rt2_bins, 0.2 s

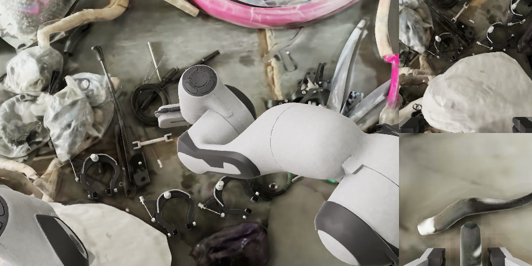R 588 13 20, 0 0 -100, -27 -96 0, 37. L 430 367 313, 0 0 -100, -87 -50 0, 77. Camera 284 145 1176, 23 -10 -97, -40 -92 0

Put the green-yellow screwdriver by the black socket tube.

0 128 128 130 128 128 128 131 128 128 128 128 128 128 0
